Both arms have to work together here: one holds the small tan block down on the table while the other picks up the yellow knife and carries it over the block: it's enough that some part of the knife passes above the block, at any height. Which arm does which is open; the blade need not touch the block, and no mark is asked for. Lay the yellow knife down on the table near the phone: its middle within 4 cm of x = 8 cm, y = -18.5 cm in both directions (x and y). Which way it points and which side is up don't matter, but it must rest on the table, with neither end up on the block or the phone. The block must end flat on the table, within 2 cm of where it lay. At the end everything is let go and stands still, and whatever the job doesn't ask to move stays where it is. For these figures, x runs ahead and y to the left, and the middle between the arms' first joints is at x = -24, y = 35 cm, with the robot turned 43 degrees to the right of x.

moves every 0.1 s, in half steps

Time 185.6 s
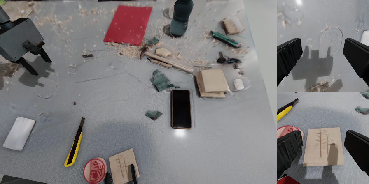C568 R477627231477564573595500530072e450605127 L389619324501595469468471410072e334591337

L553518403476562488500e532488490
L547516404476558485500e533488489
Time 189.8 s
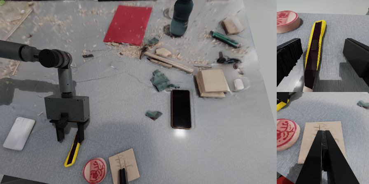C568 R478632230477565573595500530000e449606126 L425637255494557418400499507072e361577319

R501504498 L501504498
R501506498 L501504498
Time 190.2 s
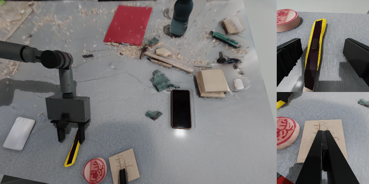C568 R478633229477565573595500530000e448606126 L425638255494557418400499507072e362577318

R501504498 L502504501
R501504498 L503504500
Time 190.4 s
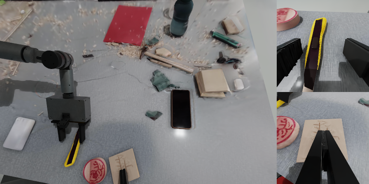C568 R478634229477565573595500530000e448606126 L426638255494558419400499507072e362577318

hold
R500502497 L501500498500500500462e502494507
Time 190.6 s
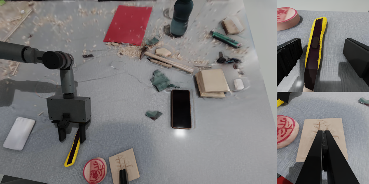C568 R479634229477565573595500530000e448606126 L426638254494557418400500507060e362576317

R500504497 L503500500500498500462e502492507
R500506497 L502502504500500500487
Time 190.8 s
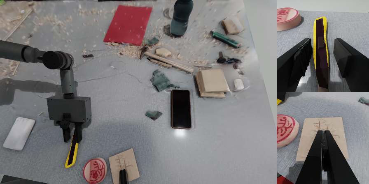C568 R479635229477565573595500530000e448606125 L426638255495557418400500506037e363575318

R501504498 L503502503
R501504498 L506500500
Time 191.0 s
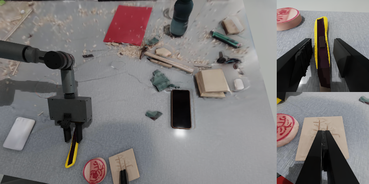C568 R479635229477565573595500530000e448606125 L427639255495557418400500507036e363575317

R500504497 L504500501
R500504497 L504500501
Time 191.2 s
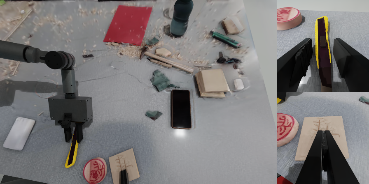C568 R479635228477564573595500530000e448606125 L427639255494557418400500507036e364574317

R501504498
hold
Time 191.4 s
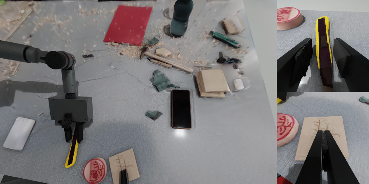C568 R479635228477564573595500530000e448606125 L427639255494557418400500507036e364574316

hold
hold
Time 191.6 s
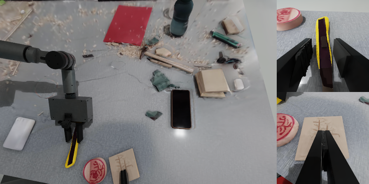C568 R479635228477564573595500530000e448606125 L428638255495557418400500507036e364574316

hold
hold
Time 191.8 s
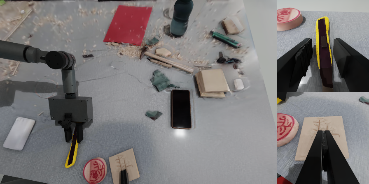C568 R479635228477564573595500530000e448606125 L428638254494557418400500507036e364574316

L500500500500500500465
L500500500500500500465
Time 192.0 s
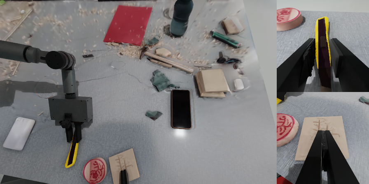C568 R479635228477564573595500530000e448606125 L427638254494557418400500507024e364574316

L500500500500500500476
L500500500500500500477
L500500500500500500477
L500488500
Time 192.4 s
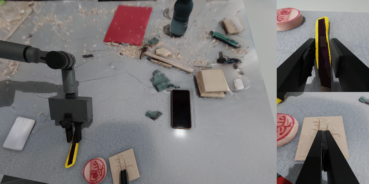C568 R479635228477564573595500530000e448606125 L428638255494557418400500507024e364574317

L500476500
L502472501
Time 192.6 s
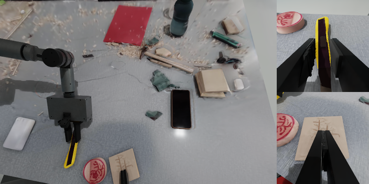C568 R479635228477564573595500530000e448606125 L428635255495557418400500507024e364574318

L500474500
L500480500
